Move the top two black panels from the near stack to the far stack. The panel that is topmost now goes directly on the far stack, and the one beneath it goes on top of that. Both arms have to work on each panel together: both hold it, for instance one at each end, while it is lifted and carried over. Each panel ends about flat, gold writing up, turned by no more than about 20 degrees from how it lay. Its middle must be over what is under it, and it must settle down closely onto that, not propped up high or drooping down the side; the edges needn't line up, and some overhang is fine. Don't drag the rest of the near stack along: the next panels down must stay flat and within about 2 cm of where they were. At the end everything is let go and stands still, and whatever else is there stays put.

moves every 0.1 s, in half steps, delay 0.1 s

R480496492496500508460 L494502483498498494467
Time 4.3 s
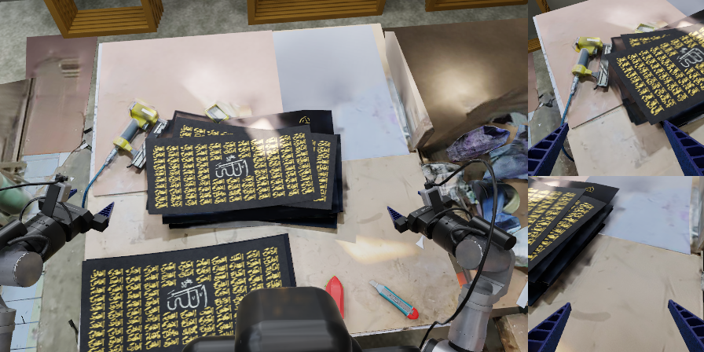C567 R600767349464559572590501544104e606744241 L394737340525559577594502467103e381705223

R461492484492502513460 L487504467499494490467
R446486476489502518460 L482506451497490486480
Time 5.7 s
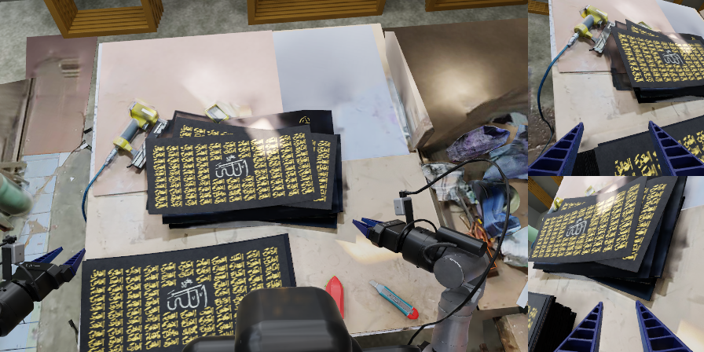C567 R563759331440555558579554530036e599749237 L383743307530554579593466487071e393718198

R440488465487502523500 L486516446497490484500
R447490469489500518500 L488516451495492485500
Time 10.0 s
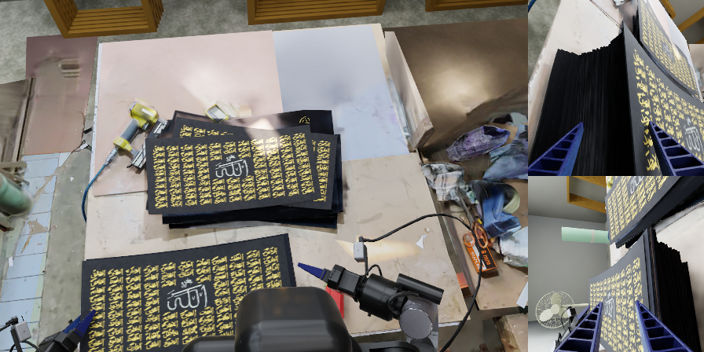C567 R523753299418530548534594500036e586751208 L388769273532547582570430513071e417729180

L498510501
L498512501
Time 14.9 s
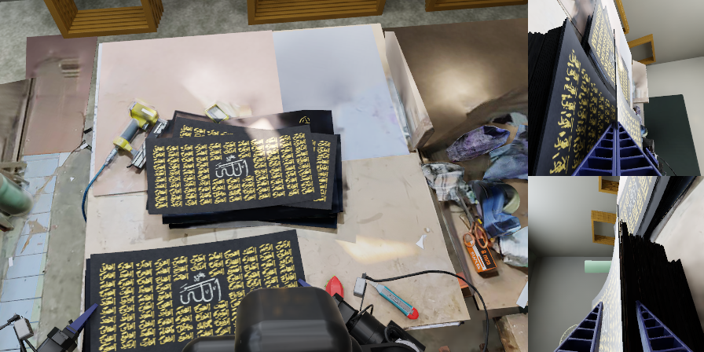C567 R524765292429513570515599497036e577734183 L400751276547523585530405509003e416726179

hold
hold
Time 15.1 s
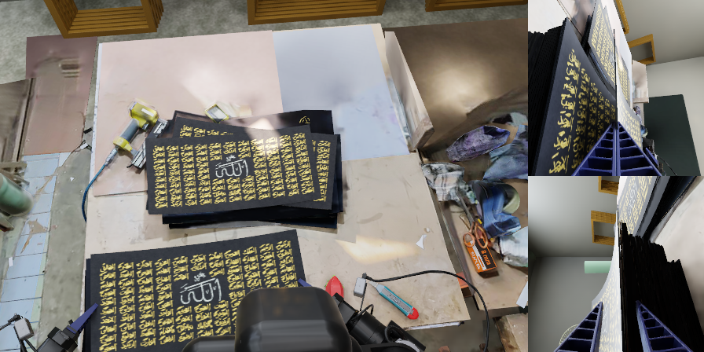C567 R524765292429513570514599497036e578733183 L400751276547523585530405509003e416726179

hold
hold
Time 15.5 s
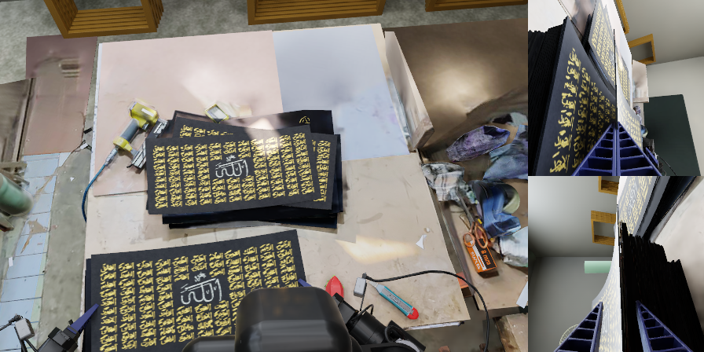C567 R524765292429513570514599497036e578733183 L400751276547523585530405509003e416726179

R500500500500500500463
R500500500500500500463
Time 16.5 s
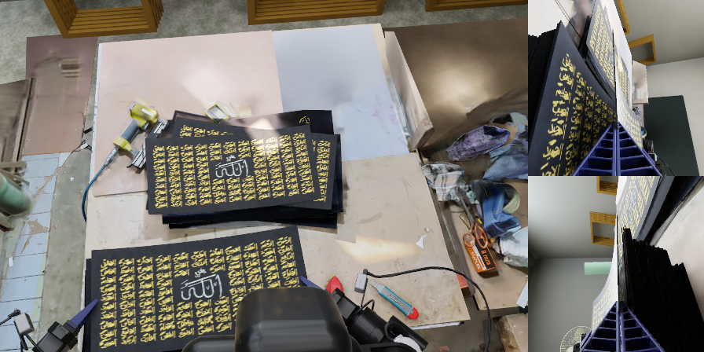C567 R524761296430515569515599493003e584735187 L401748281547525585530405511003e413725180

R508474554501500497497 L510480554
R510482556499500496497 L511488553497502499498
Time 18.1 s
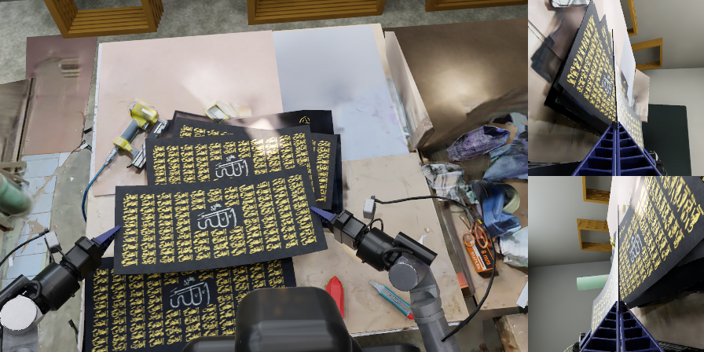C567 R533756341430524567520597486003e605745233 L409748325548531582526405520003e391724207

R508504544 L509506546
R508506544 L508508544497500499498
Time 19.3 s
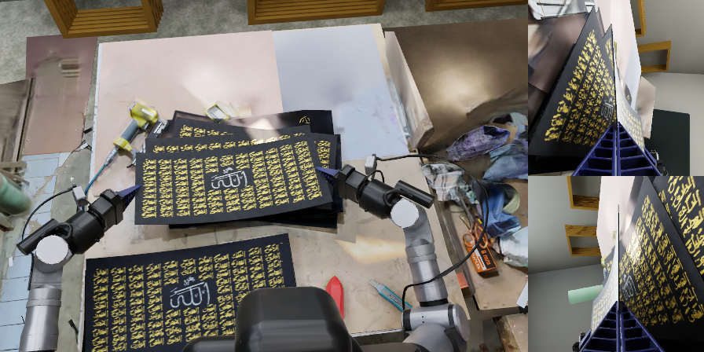C567 R539764373431532565524595479003e598742265 L414759358549535580522406527003e389728239

R508518542 L508518542
R504518532496500499497 L504518532497500499498
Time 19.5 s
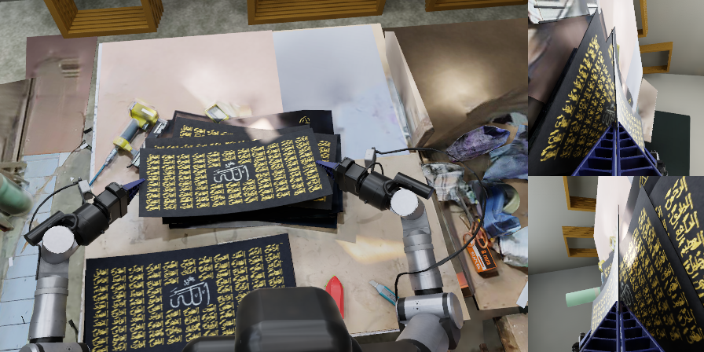C567 R540767379431533565525594478003e596741270 L415762363549536579522407528003e391729245

R503520528 L502522531
R503520527 L501522529
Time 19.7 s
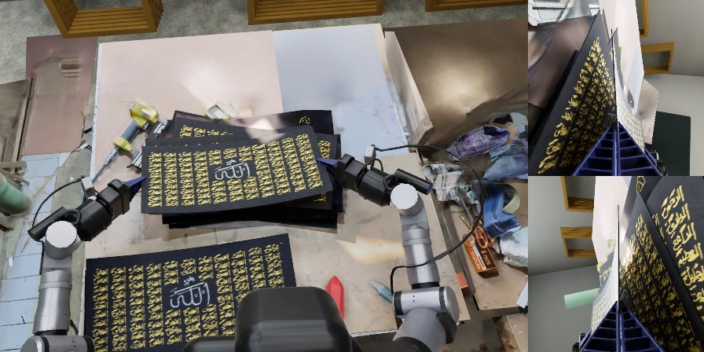C567 R540768382431534564525594477003e594740274 L416765366550536579521407529003e393730248

R503518520498502501497 L502518525499498498498
R502512518 L503512520
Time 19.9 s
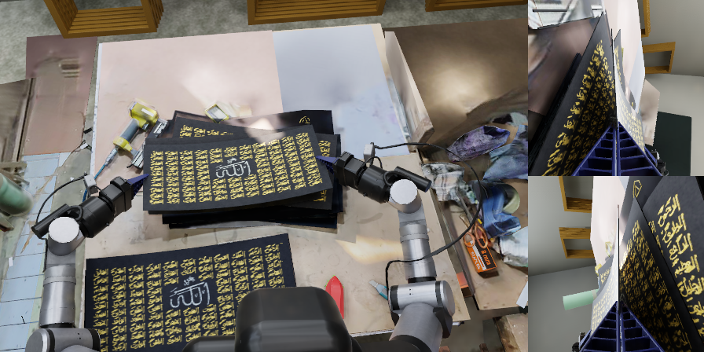C567 R541771384431535564525594476003e592739277 L416767368550536579521407530003e394731251

R501508515498500501497 L501508516
R502506512 L502506512499500498498
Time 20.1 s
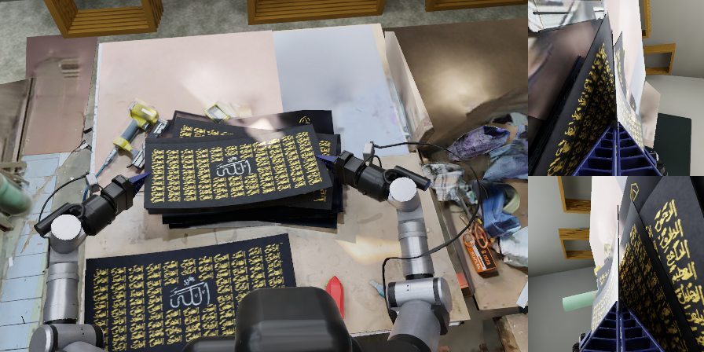C567 R541772386431535564525594476003e590738279 L416769370550536579521407530003e396732254

R501506510 L502506512
R501506510 L502506512
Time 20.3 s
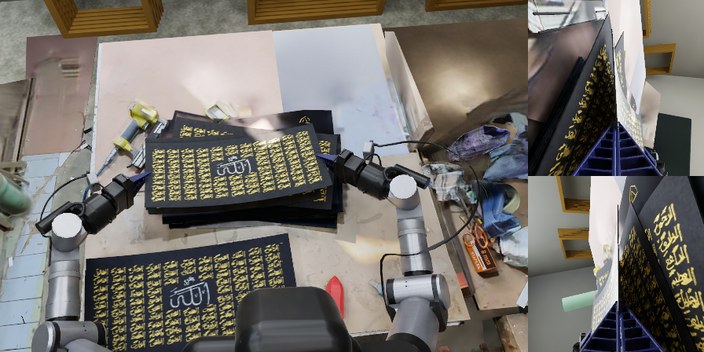C567 R541773387431535564525594475003e589737280 L417769371550537579520407530003e396732255

R501506510497500499497 L502506512
R501506510 L501506510497500499498
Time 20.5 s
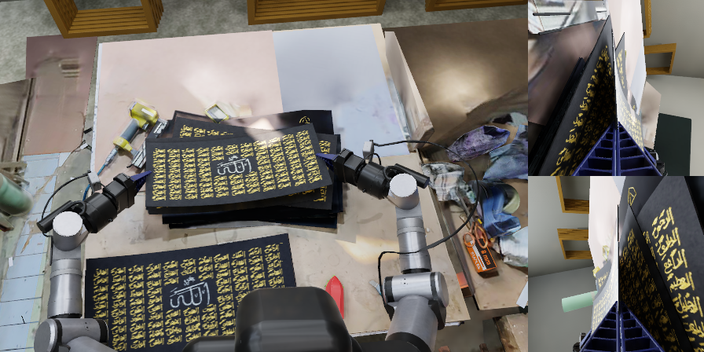C567 R541774388431536563525593475003e588736282 L417771372550537579520407530003e397732257

R500504506 L501502508
L499498504
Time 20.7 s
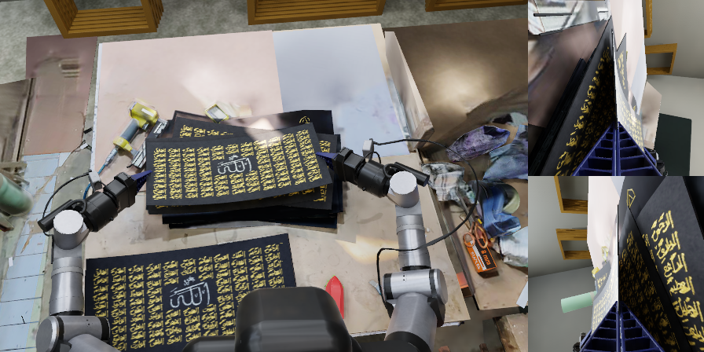C567 R541774389431536563526593474003e588736283 L417771373550537578520407531003e398732258

hold
hold
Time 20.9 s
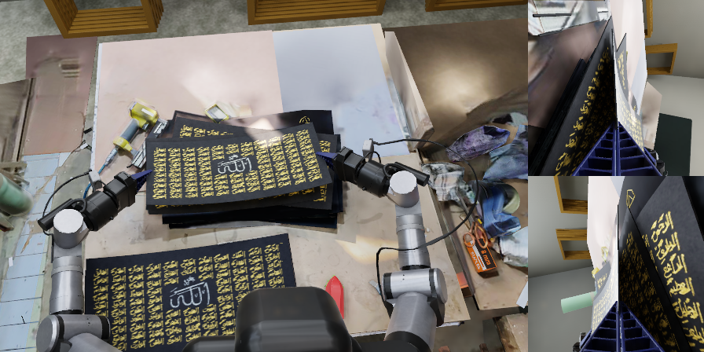C567 R541774389431536563526593474003e587736283 L417771373550537578520407531003e398732258

hold
R499506503497500497533 L502502506497500503540
R497512503494500494533 L505504509493500504540
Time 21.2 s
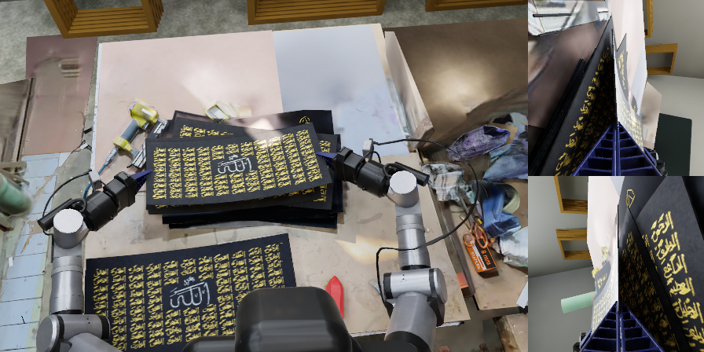C567 R541775389432538563527593474012e587735283 L417771373550538578521408532013e398731259

R494516506490500491523 L508506512490500508540
R494520508490502489505 L509508514487500511537
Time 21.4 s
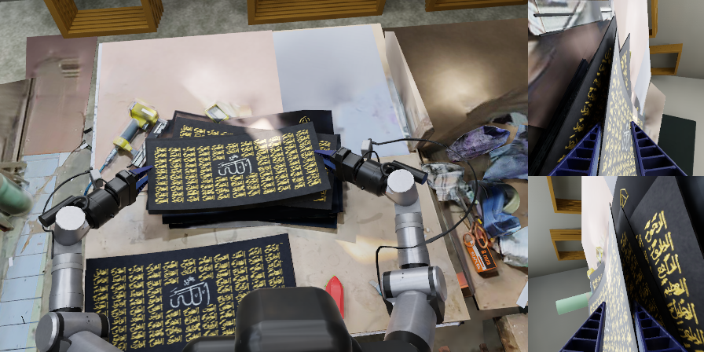C567 R541777389433542561530591470034e587734284 L417772374549543576523410536046e397730260

R496518508490500489500 L509506514489500510524
R496516506490500491500 L509504514490500508510
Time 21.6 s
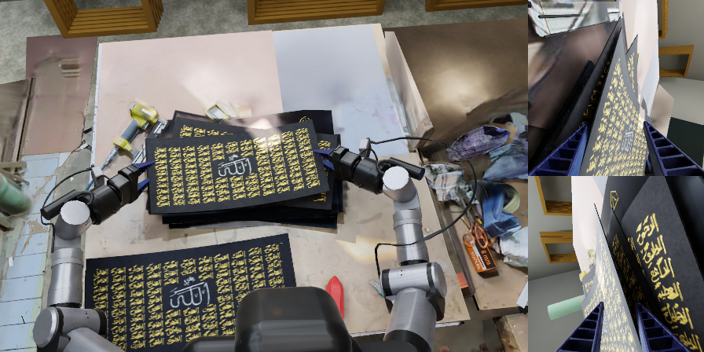C567 R541779389435546560533589467035e586733286 L418773375547547575525412540064e397728262

R527500499494500496500 L479500494493502504500
R553490489 L450492477
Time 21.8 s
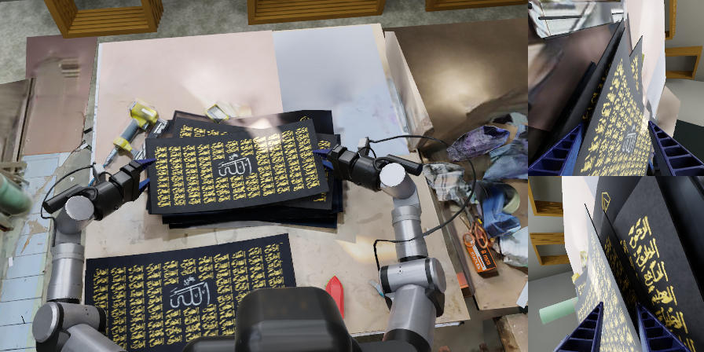C567 R542780389436551558537586465035e587731287 L418773376547551572528414543070e397726263

R545490495 L456496483
R511478490503500501500 L473482484501498502500
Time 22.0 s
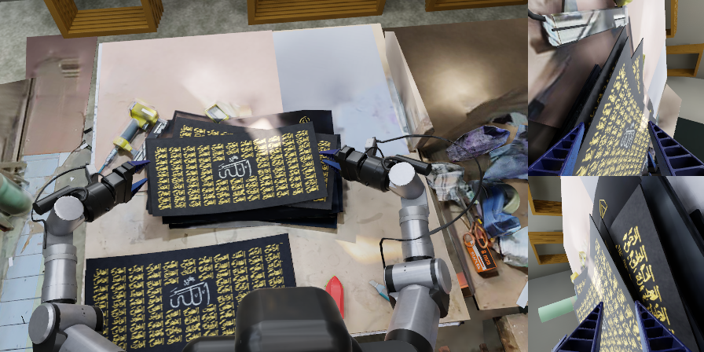C567 R547779389437551558537586465035e588730287 L413772374546551572528414543070e396725262

R496462482503496503500 L478466478504500505500
R494446464507494502500 L461450454508502510500
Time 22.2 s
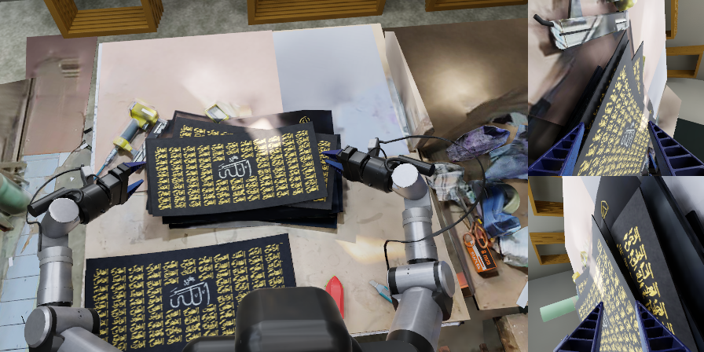C567 R548776387436550558536587466035e592731284 L409769372545551573530414542070e393723259

R490438446507494502500 L456446432508504510500
R489450441507492502500 L460458431506502511500
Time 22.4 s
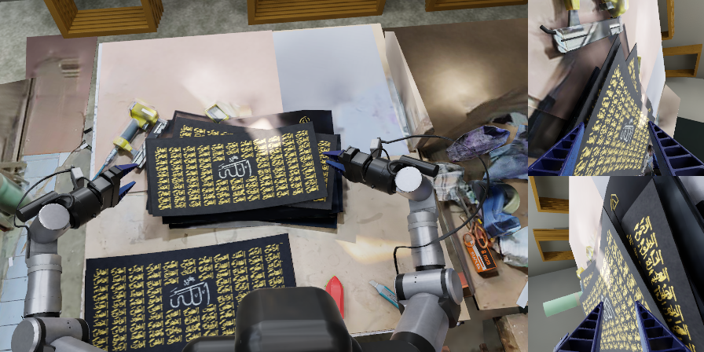C567 R547770382434548558536588468035e596732279 L404763365544551574533414539070e389721252

R486462446507492502500 L472472436505502509500
R487470448505494503500 L477478438504504507500
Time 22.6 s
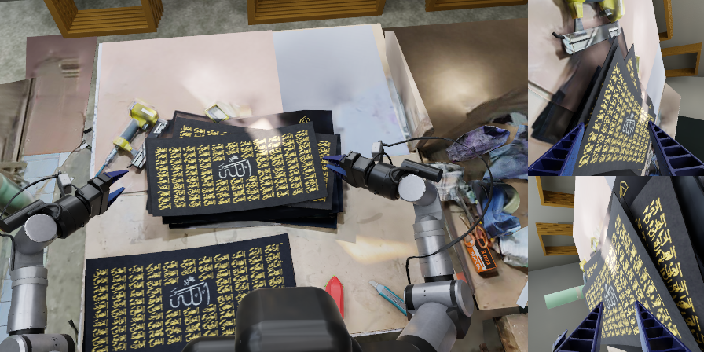C567 R546767377433547558537588471035e600733275 L402760360543551575536414538070e386718246

R486472446505494503500 L475480437505502509500
R487474443505494503500 L476482434505502509500
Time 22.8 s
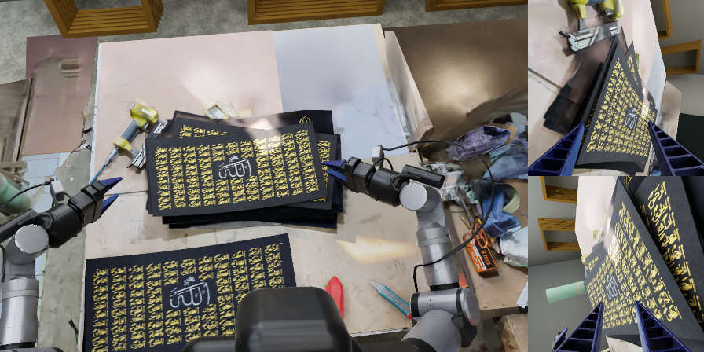C567 R545764372432546557537589473035e603734270 L399757354542550575538415535070e384716239

R488476445505494503500 L476486434503502509500
R486478446505496503500 L478486434503502508500
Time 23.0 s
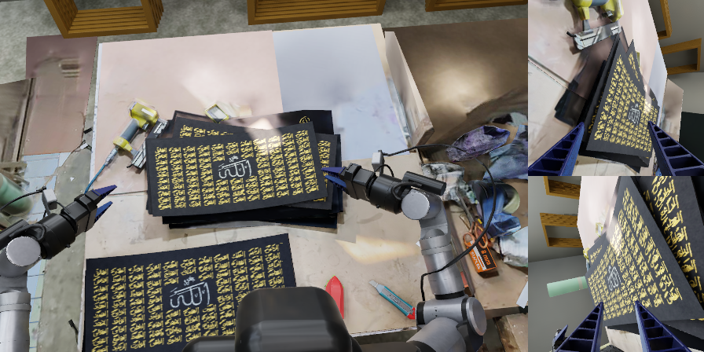C567 R543761365430544556537590476035e606735264 L396755346541550576542416533070e383714231

R485480444505496503500 L481488430504504507500
R485482442504494501500e510514454 L482490432505502509500
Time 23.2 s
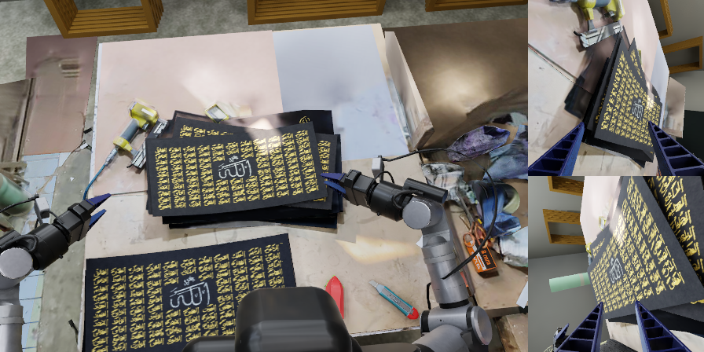C567 R542760359429543556537590478035e608736260 L394754339541550576545416531070e383713224

R485482444504494501500e506514456 L482494432505500509500
R485482442505494503500 L481494430505502509500
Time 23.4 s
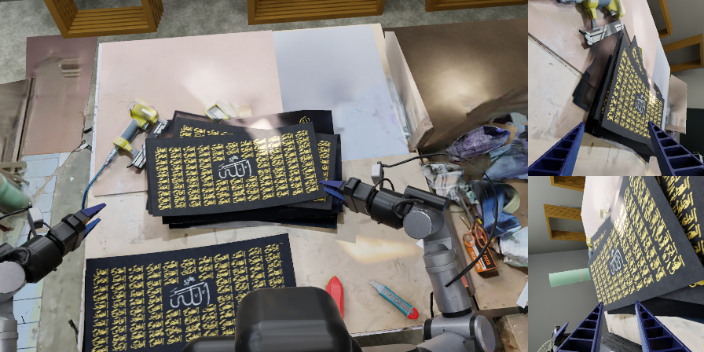C567 R541758355428542555537591480035e609737256 L392753334539550577547417530070e384713219

R487486441505494503500 L481496430504502507500
R485488442505496503500 L483496432504502507500
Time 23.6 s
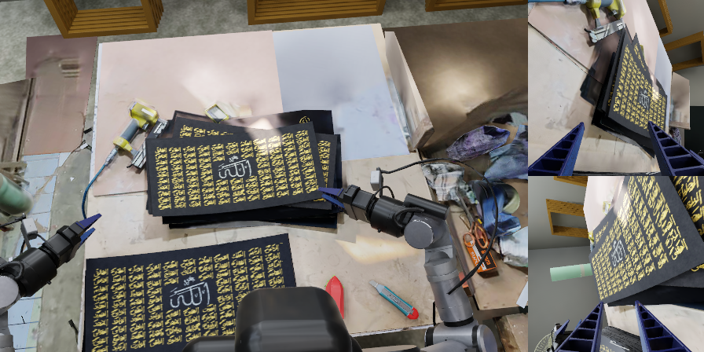C567 R539757347426540554537591483035e610738250 L390752325538550578551418527070e386714211

R485488442505496503500 L487498429504502507500
R485488442503494503500 L487498430504502507500
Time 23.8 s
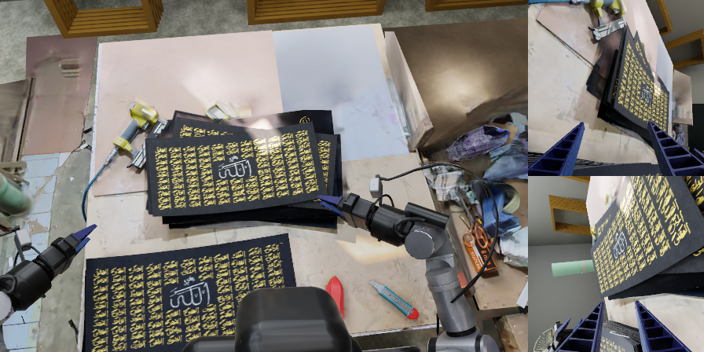C567 R538756343426539554537592485035e610738246 L389752319538549578553419526070e387714207

R483488442503494503500 L487500430504502507500
R483490442505494503500 L489502430505502509500
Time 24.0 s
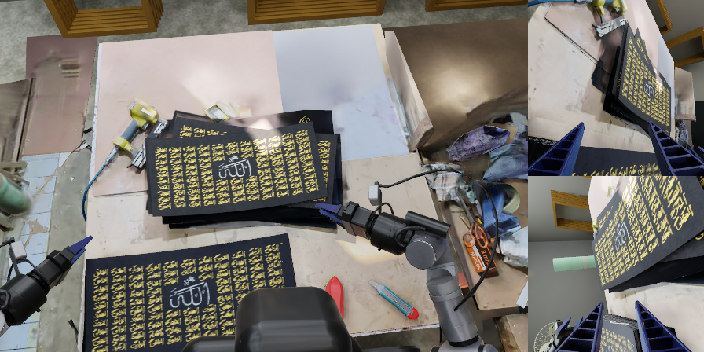C567 R537755337424538553537592486035e611739241 L387752312537549579555420524070e390715201

R483490442505494503500 L490506432504500507500
R485492442505496503500 L492508431504500507500
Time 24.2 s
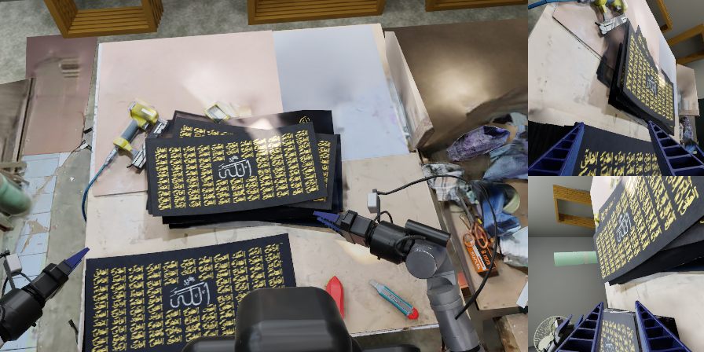C567 R535754330423536552536593489035e611739235 L386752303536549580558422522070e395716194

R482492441505496503500 L494512430505502509500
R482494441503494503500 L496512432504502507500
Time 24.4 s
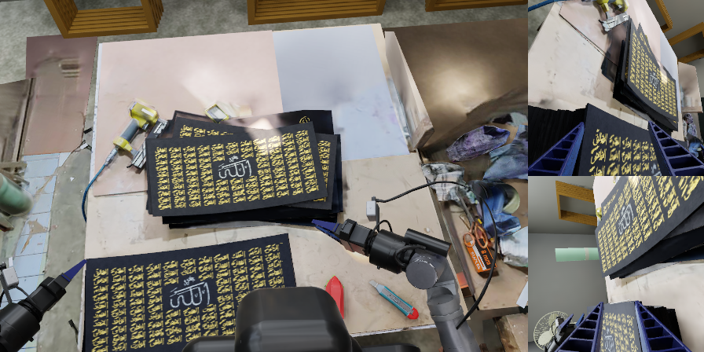C567 R533754326422535551536593491035e611739231 L385753298535548580560423520070e397717191

R482494441503494503500 L501516432504502507500
R483496442503494501500 L503522434504502507500
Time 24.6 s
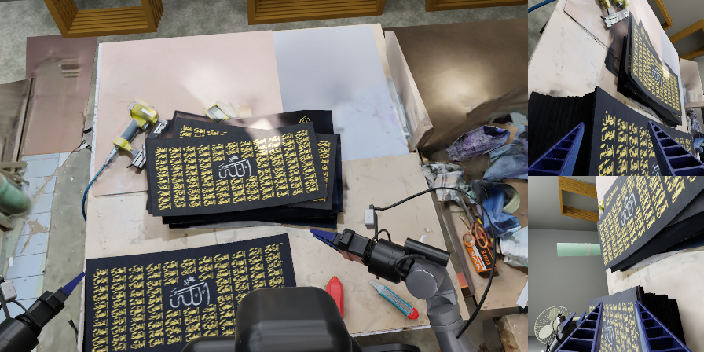C567 R532754320420534550536593493035e610739226 L385755291534548581563424518070e402719187

R482494447504496501500 L505522439504500507500
R489496466 L502514461
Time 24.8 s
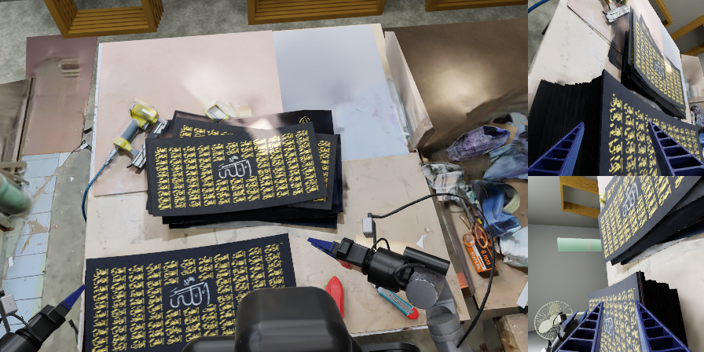C567 R530753314420533549536593495035e609739221 L385757284534547581565426516070e406720183

R490498472503498501500 L508516474501500504500
R491498473 L511522477
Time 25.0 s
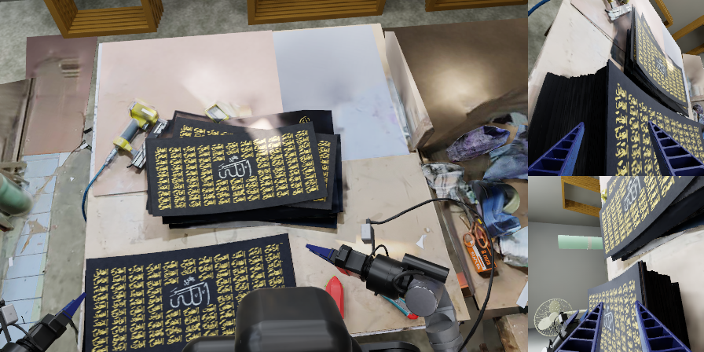C567 R529753311419533549536593497035e608739218 L386759281533547582566427516070e409721181

R489498472501496502500 L513524477501502502500
R490498478 L511518482501502504500
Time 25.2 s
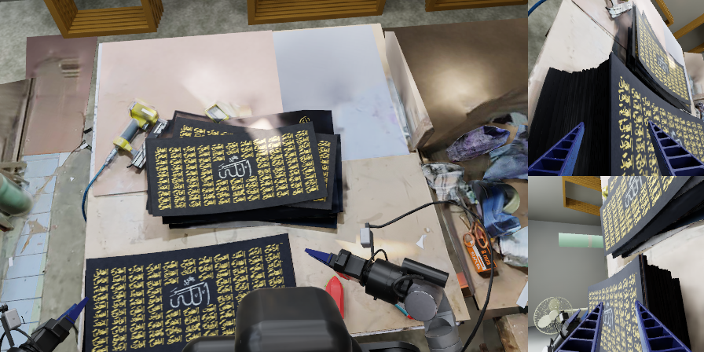C567 R528754307418532548536593498035e607738215 L387761278533547582567428514070e411722180

R494498483 L508514485
R495498485501498502500e488504483 L506512487
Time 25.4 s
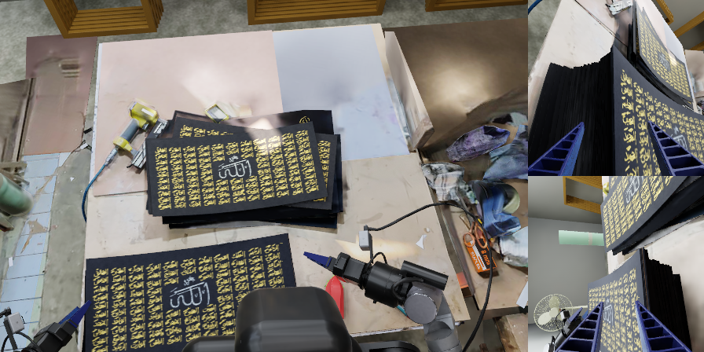C567 R527754306418532548536593498035e607738214 L388762277532547582568428514070e413723179

R494498487e487506485 L507512489
R494498489 L505510490501500502500
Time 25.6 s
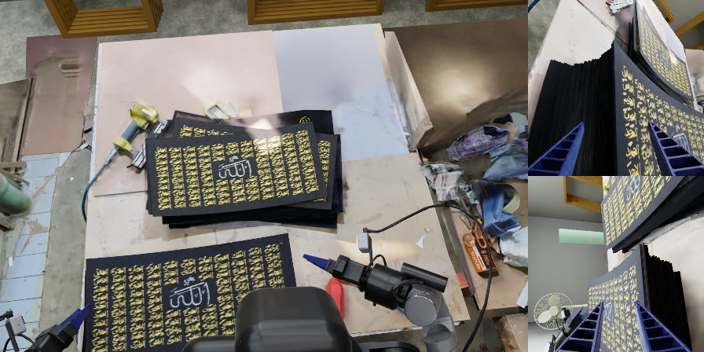C567 R527754305418532547535594499035e606739213 L388763276532547582568428514070e414723179

R496498489 L505510490
R496498489503500501500 L507510489
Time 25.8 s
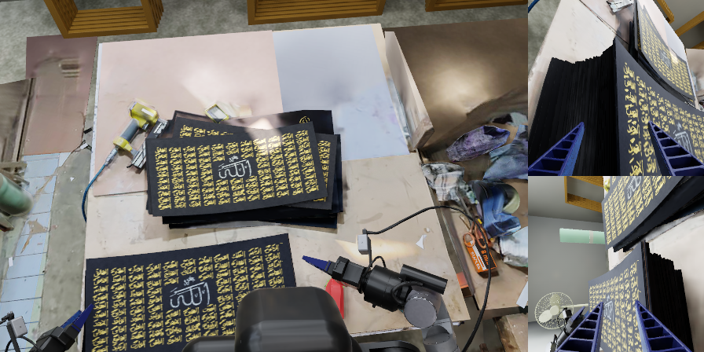C567 R526754304418531547535594499035e605739211 L388764275532547583569429514070e415723178

R497498491 L506508492
R496498495 L503504495
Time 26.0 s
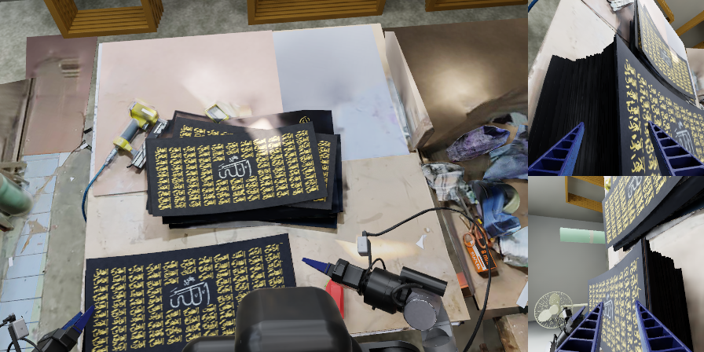C567 R526754302418531548535594500035e604739210 L389765274532547583569429514070e416724178

R497496499
hold
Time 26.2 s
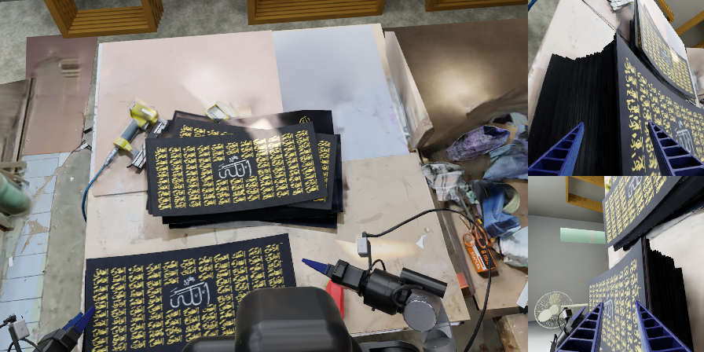C567 R526754302418531548535594500035e604739210 L389765274532547582569429514070e416724178

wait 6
L504506501
L506510500
L505506503
